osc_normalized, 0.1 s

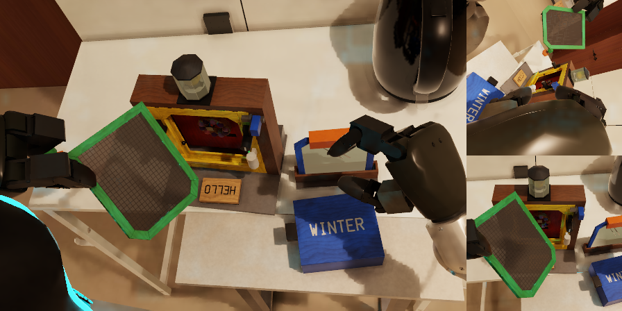R 268 -170 227, 3 93 -36, 47 30 83, 33, tips -30 63 127, -28 104 123, -56 44 54. L 197 98 278, 31 -77 -56, -8 -61 79, 5, tips 6 80 128, 0 90 129, 43 41 59. Camera 22 -196 708, 44 27 -86, 21 -96 -20

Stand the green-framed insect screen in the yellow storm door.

[0.007, 0.039, 0.016, 0.096, -0.049, 0.017, 0.38, 0.000, 0.000, 0.000, 0.000, 0.000, 0.000, 0.000, 0.000, 0.000, 0.018, -0.040, 0.019, -0.102, 0.003, 0.049, 1.00, 0.000, 0.000, 0.000, 0.000, 0.000, 0.000, 0.000, 0.000, 0.000]
